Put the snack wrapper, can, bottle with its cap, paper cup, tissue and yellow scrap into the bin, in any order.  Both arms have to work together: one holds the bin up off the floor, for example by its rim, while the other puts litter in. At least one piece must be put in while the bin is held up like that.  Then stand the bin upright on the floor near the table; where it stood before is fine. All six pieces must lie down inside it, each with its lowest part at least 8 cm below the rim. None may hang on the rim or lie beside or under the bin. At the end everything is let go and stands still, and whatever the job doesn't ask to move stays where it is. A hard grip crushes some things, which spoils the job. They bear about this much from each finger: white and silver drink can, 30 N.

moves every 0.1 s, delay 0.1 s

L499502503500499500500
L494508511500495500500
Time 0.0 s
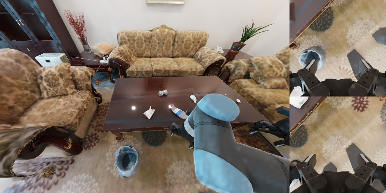C546 R654617289501600501578500437085 L546616285501600503580501440085

L487518523500490500500
L477529535499484500500
L466542543499480500500
L452554546498475500500
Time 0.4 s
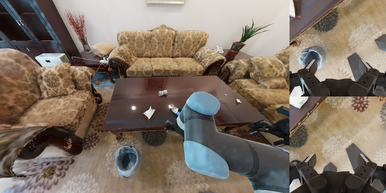C546 R654617289501600501578500437085 L539624297501600503589501454085

L439565546499472500500
L425576540498469500500
L412587530499467500500
L401596515498465500500
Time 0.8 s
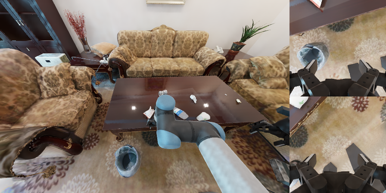C546 R654617289501600501578500437085 L514650313500600503599500490085

L395603497498464500500
L394607478498464499500
L398608460498464499500
L407606444499465499500
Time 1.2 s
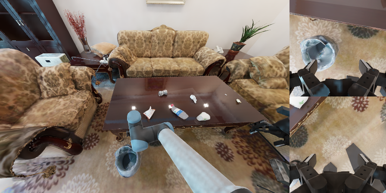C546 R654617289501600501578500437085 L476686309499600502594500535085

L419602432498467499500
L433594424499469499500
L448584423498472499500
L463572426499476499500
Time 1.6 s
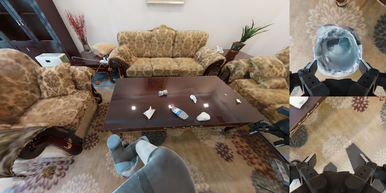C546 R654617289501600501578500437085 L448720284499600501573500569085

L476559436499481499500
L486544449499486499500
L494528467499491499500
L499513483499496499500
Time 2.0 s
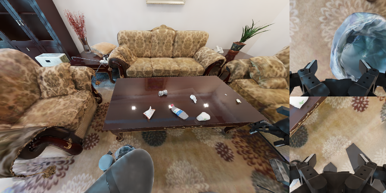C546 R654617289501600501578500437085 L441737266500600501558500581085

L502505493
L503502497
L503502497
L503502497
L502502498
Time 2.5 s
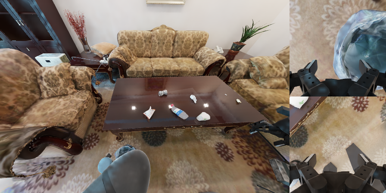C546 R654617289501600501578500437085 L441738265500600500557500582085

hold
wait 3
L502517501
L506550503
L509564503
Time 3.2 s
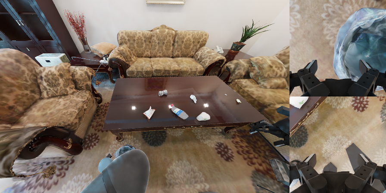C546 R654617289501600501578500437085 L442745265500600500557500582085

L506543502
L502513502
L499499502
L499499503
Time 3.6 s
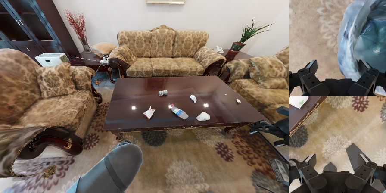C546 R654617289501600501578500437085 L444756265501600500557500582085

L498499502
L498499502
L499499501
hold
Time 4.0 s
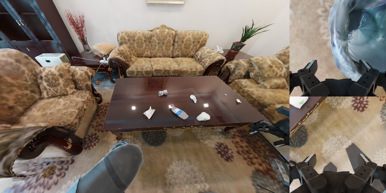C546 R654617289501600501578500437085 L444756265500600500557500582085

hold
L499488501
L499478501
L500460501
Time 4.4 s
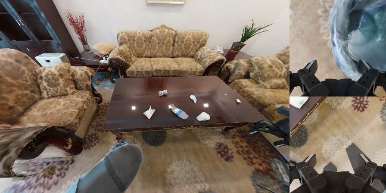C546 R654617289501600501578500437085 L444752265500600500557500582085

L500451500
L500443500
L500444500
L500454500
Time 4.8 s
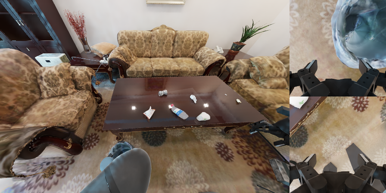C546 R654617289501600501578500437085 L444734265500600500557500582085

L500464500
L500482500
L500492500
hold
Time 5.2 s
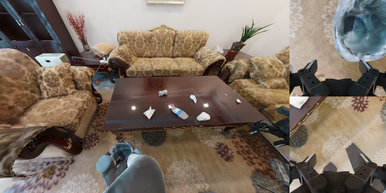C546 R654617289501600501578500437085 L443726265500600500557500582085

hold
L489511508500496500500
L468534523500488500500
L460545529500485500500
L474532518500490500500
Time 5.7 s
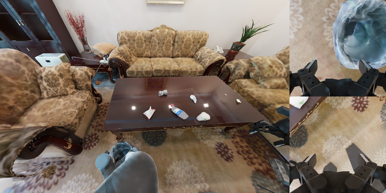C546 R654617289501600501578500437085 L435735272500600500548500588085

L493511505500497500500
hold
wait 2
L499519500
L500554500
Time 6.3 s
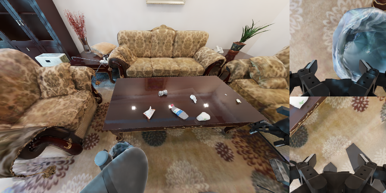C546 R654617289501600501578500437085 L433738273500600500546500589085

L501569498
L502546498
L501514499
hold
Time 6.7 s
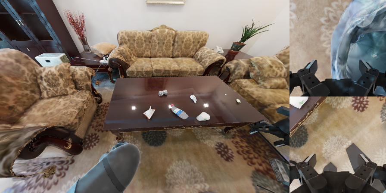C546 R654617289501600501578500437085 L433755273500600500546500589085

hold
hold
L499506501500500500485
L499512501500500500485
L499511501500500500486
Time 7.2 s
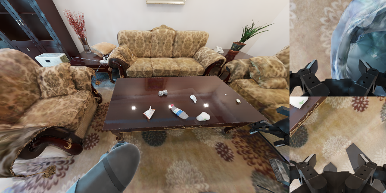C546 R654617289501600501578500437085 L433757273500600500546500589070

L500508500500500500485
L500507500500500500485
L500506500499500500460
L500504500499500500460
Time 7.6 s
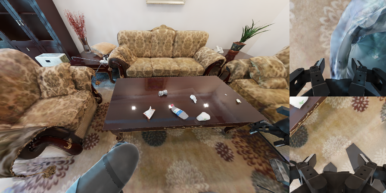C546 R654617289501600501578500437085 L433760273500600500545500589053

L500501500500500500460
L500501500500500500461
L500501500500500500476
L500501499500500500488
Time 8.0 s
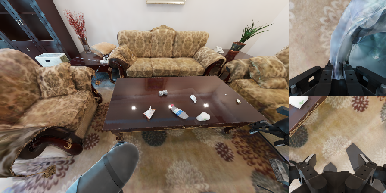C546 R654617289501600501578500437085 L433760273500600500545500589006

L500501500500500500494
L501501499500500500494
L501501499500500499494
hold
hold
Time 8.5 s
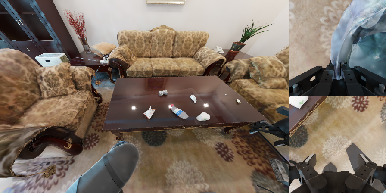C546 R654617289501600501578500437085 L433760273500600500545500589006

hold
hold
L501489497499501501494
L501477494498501501494
L503457491497502503494
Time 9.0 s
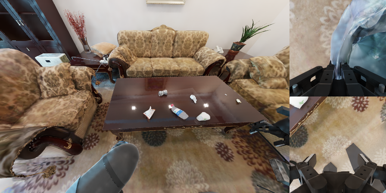C546 R654617289501600501578500437085 L433757272500600499546501589006

L504445491496502503494
L509436492495503504494
L512436494495504504494
L520437498495504505494
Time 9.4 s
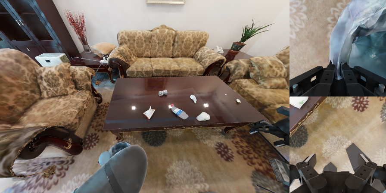C546 R654617289501600501578500437085 L436737268496600492549509587006

L525439500494504506494
L532443504494504506494
L536446507494505506494
L542451510494505506494
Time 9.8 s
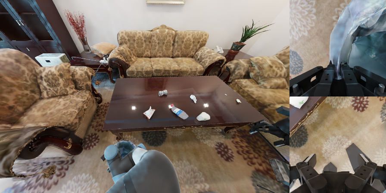C546 R654617289501600501578500437085 L447717269489598485552519583006

L545454512494504506494
L548457513494504506494
L548458514494504506494
L549459514493505506494
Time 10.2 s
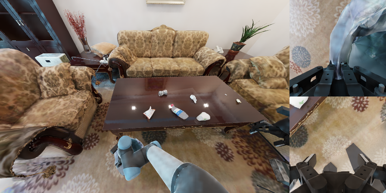C546 R654617289501600501578500437085 L464702273481595477555530578006

L548460514494504505494
L549460513494504505494
L549460513494504505494
L549460513493505506494
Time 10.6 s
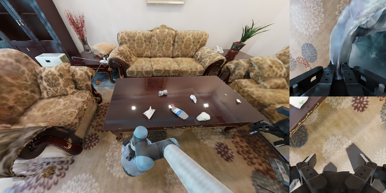C546 R654617289501600501578500437085 L480690277474592470557539573006

L548460514494505506494
L549460515494504506494
L549460515495504505494
L549460515494504505494
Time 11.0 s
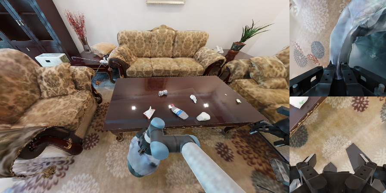C546 R654617289501600501578500437085 L497676281466587464557550565006

L549460515494505505494
L549460515494504505494
L548461514495504505494
L539468512496503504494
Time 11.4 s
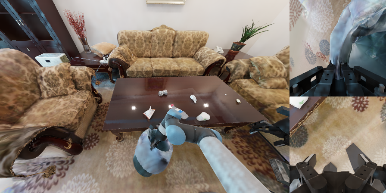C546 R654617289501600501578500437085 L517661287457580458557560556006

L531474510497503503494
L516486505
L507493502
hold
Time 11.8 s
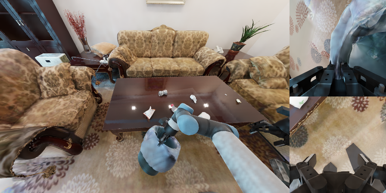C546 R654617289501600501578500437085 L524654289454577456557563553006

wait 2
R501500504
R504499516502498500500
R508498534504496499500
R511497553506493498500
R513499570507491498500
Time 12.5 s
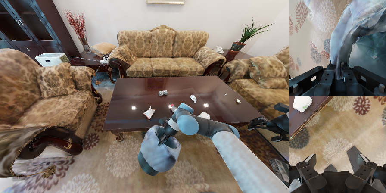C546 R657617299501600504580501440085 L525654289454578457557563553006

R514502585509489498500
R514508598511488498500
R513514608512487497500
R510522615512486496500
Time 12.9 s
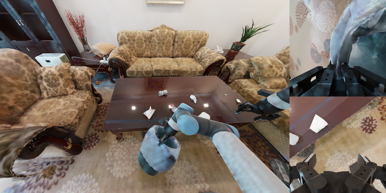C546 R662620332503599517588506453085 L525654289454578457557563553006

R506531618513485496500
R500540618513484496500
R495549614513484496500
R490556609513485495500
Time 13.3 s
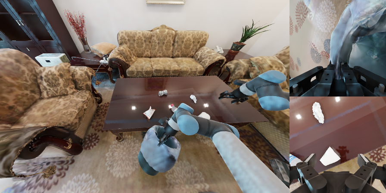C546 R664631370503595531595507469085 L524654289454578457557563553006

R486562599513485495500
R483564589513486495500
R481565576511487496500
R479562564510489496500
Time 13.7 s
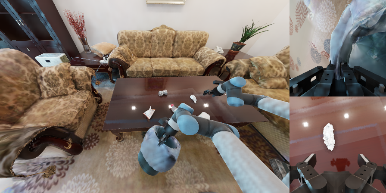C546 R659653405502589546599504487085 L524654289454578457557563553006

R480557551509490497500
R481548539508491497500
R485537527506493498500
R490523516503496498500
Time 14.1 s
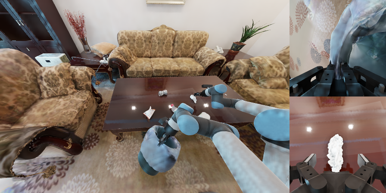C546 R653673422499583555600501500085 L524654289454578457557563553006

R495510507
R498503503
R498500501
hold
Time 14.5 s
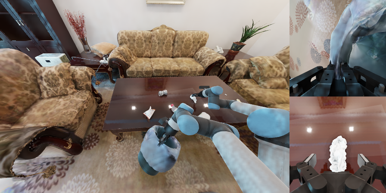C546 R651677425499582557600500502085 L525654289454578457557563553006

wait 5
R500506503501502500500
R500511505501504500500
R500511505500504500500
R500511504500504500495
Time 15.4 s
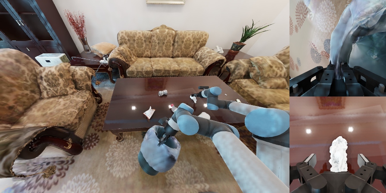C546 R651680426501582558600500498085 L525654289454578457557563553006

R501512505500504500495
R501514505500504500500
R501513504
R500515503
